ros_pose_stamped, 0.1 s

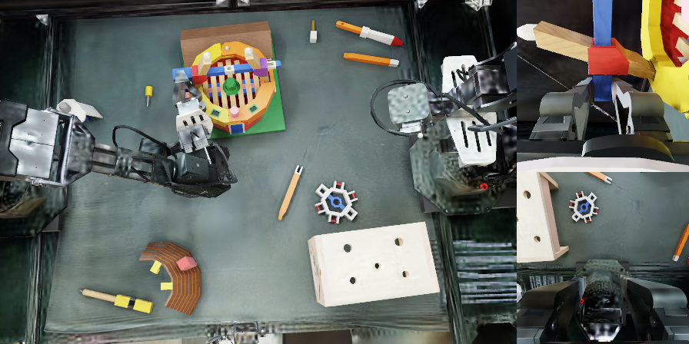R 1 -320 281, 0 4 -100, 100 1 0, 40. L 173 99 160, 95 31 1, 1 0 -100, 17. Camera -191 -26 901, 23 -2 -97, -5 -100 0
right_pose: {position: {x: 0.0006, y: -0.3196, z: 0.2813}, orientation: {x: -0.705, y: -0.709, z: -0.013, w: 0.013}}
right_gripper: {position: 0.0402}
left_pose: {position: {x: 0.1729, y: 0.0991, z: 0.1595}, orientation: {x: -0.572, y: 0.412, z: -0.418, w: 0.573}}
left_gripper: {position: 0.0175}

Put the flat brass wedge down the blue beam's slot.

right_pose: {position: {x: 0.0008, y: -0.3171, z: 0.2773}, orientation: {x: -0.706, y: -0.708, z: 0.000, w: 0.000}}
right_gripper: {position: 0.0405}
left_pose: {position: {x: 0.1729, y: 0.0998, z: 0.1590}, orientation: {x: -0.571, y: 0.415, z: -0.415, w: 0.574}}
left_gripper: {position: 0.0308}
